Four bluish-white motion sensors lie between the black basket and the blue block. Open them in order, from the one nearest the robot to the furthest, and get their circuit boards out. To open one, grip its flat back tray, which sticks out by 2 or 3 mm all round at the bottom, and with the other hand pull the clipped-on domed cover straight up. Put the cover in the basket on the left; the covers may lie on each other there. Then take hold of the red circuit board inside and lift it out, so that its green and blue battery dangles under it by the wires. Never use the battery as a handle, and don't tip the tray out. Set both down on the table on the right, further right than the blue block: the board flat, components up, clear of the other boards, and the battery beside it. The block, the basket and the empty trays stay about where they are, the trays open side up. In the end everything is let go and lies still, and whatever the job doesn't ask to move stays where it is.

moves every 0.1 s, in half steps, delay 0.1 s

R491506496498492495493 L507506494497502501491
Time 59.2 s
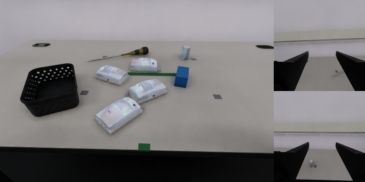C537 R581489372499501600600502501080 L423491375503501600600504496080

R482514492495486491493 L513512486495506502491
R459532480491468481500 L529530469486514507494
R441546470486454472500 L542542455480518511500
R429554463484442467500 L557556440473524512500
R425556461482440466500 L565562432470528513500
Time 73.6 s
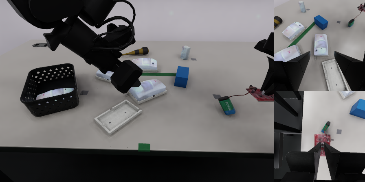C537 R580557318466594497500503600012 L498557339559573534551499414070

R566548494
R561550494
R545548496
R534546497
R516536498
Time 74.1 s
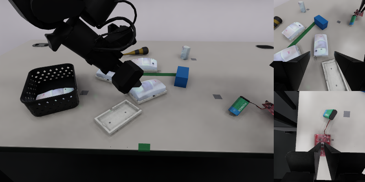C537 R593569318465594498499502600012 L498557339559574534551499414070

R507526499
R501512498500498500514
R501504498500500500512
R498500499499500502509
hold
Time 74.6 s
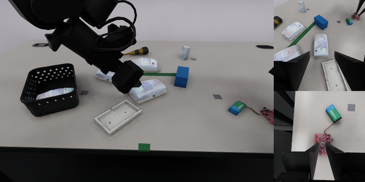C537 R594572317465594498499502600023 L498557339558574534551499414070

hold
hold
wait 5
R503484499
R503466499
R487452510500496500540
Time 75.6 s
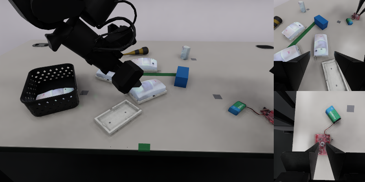C537 R594569317465594497499502600023 L498557339558574534551499414070

R469448517500494500540
R433442534498488504538
R406440544498482505518
R385458554499478508507
R376476559499476508500
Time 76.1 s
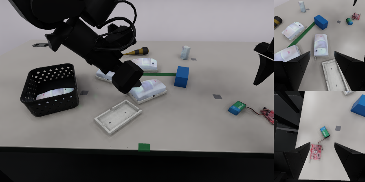C537 R577556326463592491486504599073 L498557339558574534551499414070

R372492562498474510500
R374498565499474508500
R374504563497474507500
R372504564497476507500
R378502560499476508500
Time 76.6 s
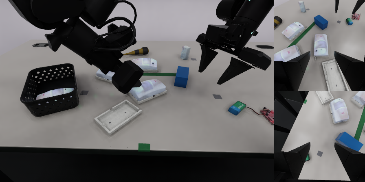C537 R545556342460590480464504593073 L498557339558574534551499414070

R384502556499478508500
R406502546498482505500
R425502537498484505500
R453500523498490504500
R469500515499494502500
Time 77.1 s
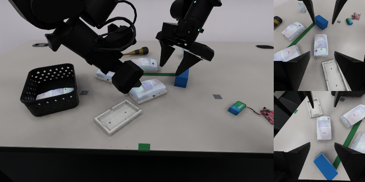C537 R523557353459587473450504587073 L498557339558574534551499414070

R486500507
R497500503
hold
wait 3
R493516495503500503500 L508512506503498497500
R489532491505500504500 L518526510504498495500
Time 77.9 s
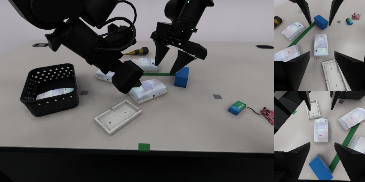C537 R522558353459587472449504586073 L498557339559573535551499414071

R482548486507498505500 L526538516505500493500
R478556481505498502500 L532544521504500495500
R475556483 L536542522
R475550487 L534536521
R482534492 L524526515
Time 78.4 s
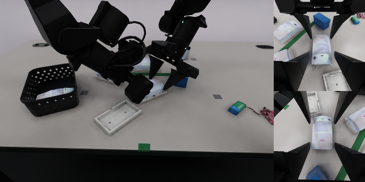C537 R516571349457587475448499585073 L506568344561570537552500414071

R490524493 L515516511
R495510498500502500478 L507508505500500500475
R499504497500500500478 L504502502500500500475
R501502498500500500486 L502500501500500500484
R498500499500500500486 L502500501500500500487
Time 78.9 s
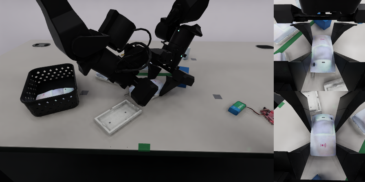C537 R515574348457587475449500586065 L508570345561570537552500414060

R498500499500500500486 L500500500500500500487
L500500500501500498487
hold
L500492500
L500480500
L498470499
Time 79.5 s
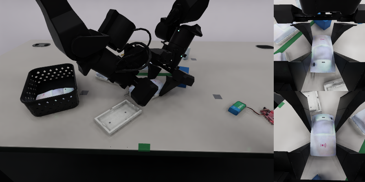C537 R515574348457587475448499586065 L507569345560571537552500415060

L498462499
R502500501500500500514 L483456488499502502490
R502500501500500500509 L469450480498502504490
R495482496502500496506 L441448481498504505490
R490466493502500495500 L417450486496504509490
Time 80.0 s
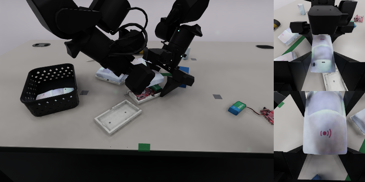C537 R515573349458587476448499586074 L502557342560572536551500414060

R478462486508502486460 L389468504495506511490
R467466481512502481460 L373488517493506512490
R467480481512502481461 L364496521492508514490
R474492484508500486481 L366496522492508514490
R488498493505500493492 L366496522492510514490
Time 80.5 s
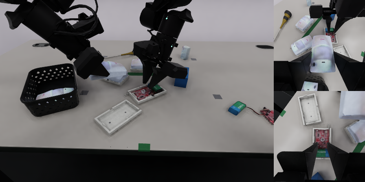C537 R508567344470594483448499586023 L470552345553580527546499411060

R496498498 L364494526494510513490
L372494523494508513490
L379496522495506511490
L403498517496506509490
L422498514497506507490
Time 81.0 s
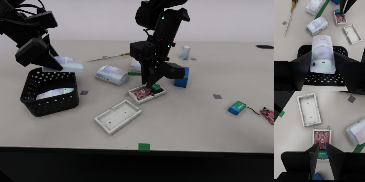C537 R508567344471594484449499586022 L440551351547586519541499409060

L450498509498504505490
L466498507
L488500503
L496500500
hold
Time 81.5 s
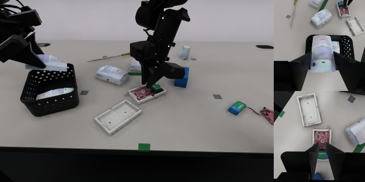C537 R508567344471594484449499586022 L433550352545588517539498408060

hold
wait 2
R496506500 L499514502499502502490
R492512499 L501526503
R492516499 L501546503500504500490
R492520499 L499558502
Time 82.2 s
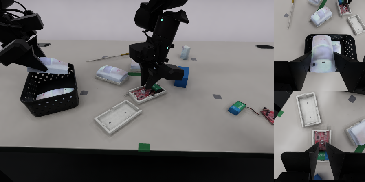C537 R507568344471594484448499586022 L433555352545588516538498407060

R493520497 L499556502
R495518498 L500548500
R496512498 L500534500
R496508498 L500522500
R498504499498502499478 L500510500500500500514
